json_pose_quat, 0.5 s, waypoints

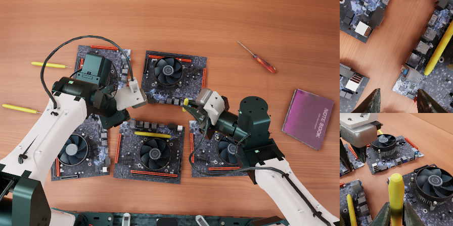R 324 -46 155, 47 81 -36, 86 -50 -2, 10. L 314 131 86, 4 -33 -94, -91 -40 11, 33. Camera 148 1 863, 21 0 -98, 4 -100 1
{"right": {"position": [0.324, -0.046, 0.155], "rotation": [0.288, -0.718, -0.406, -0.487], "gripper": 0.010}, "left": {"position": [0.314, 0.131, 0.086], "rotation": [0.132, 0.831, -0.530, 0.107], "gripper": 0.033}}

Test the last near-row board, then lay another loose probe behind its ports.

{"right": {"position": [0.324, -0.046, 0.156], "rotation": [0.289, -0.717, -0.406, -0.488], "gripper": 0.000}, "left": {"position": [0.318, 0.230, 0.094], "rotation": [0.126, 0.962, -0.229, 0.082], "gripper": 0.034}}
